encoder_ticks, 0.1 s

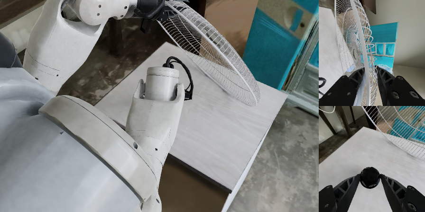R joints -78 -94 63 -81 -4 52 5, 484 45 59, 56 32 -76, 50 -86 1, 49. L joints 79 -98 -75 -123 -87 5 65, 512 31 373, 89 -29 -34, 32 -10 94, 17. Camera -32 -323 758, 51 40 -76, 62 -78 1
1161,981,2768,1128,2007,2635,2103,49,2952,935,1196,644,1054,2104,2788,17

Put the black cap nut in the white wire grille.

1152,990,2769,1112,2008,2640,2108,8,2952,935,1196,644,1054,2104,2788,0
